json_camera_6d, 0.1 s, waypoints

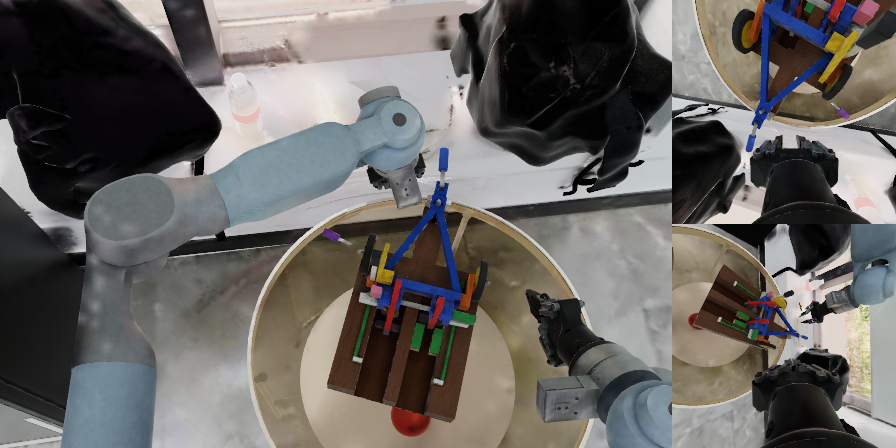R 267 97 928, -16 -37 92, -5 -92 -38, 3. L 111 -72 1191, 14 16 98, -96 28 9, 28. Camera 1232, 0 -40 -92
{"right": {"position": [0.267, 0.097, 0.928], "rotation": [-0.986, 0.109, -0.127, -0.053, -0.924, -0.378], "gripper": 0.003}, "left": {"position": [0.111, -0.072, 1.191], "rotation": [0.260, 0.946, -0.194, -0.956, 0.280, 0.086], "gripper": 0.028}}

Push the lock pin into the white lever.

{"right": {"position": [0.267, 0.098, 0.928], "rotation": [-0.776, 0.620, 0.113, -0.611, -0.695, -0.380], "gripper": 0.001}, "left": {"position": [0.082, -0.057, 1.198], "rotation": [0.368, 0.881, -0.297, -0.914, 0.401, 0.060], "gripper": 0.029}}
